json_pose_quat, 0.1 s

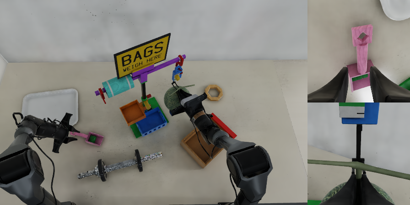R 458 -125 178, 88 45 -17, 46 -89 2, 5. L 320 326 59, 12 -45 -89, 91 -31 28, 27. Camera -2 -7 1046, 43 -1 -90, -2 -100 0
{"right": {"position": [0.458, -0.125, 0.178], "rotation": [0.145, -0.744, -0.184, -0.626], "gripper": 0.005}, "left": {"position": [0.320, 0.326, 0.059], "rotation": [0.227, 0.807, 0.540, -0.076], "gripper": 0.027}}

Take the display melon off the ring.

{"right": {"position": [0.459, -0.123, 0.171], "rotation": [0.144, -0.751, -0.185, -0.617], "gripper": 0.000}, "left": {"position": [0.325, 0.326, 0.064], "rotation": [0.272, 0.799, 0.530, -0.080], "gripper": 0.028}}
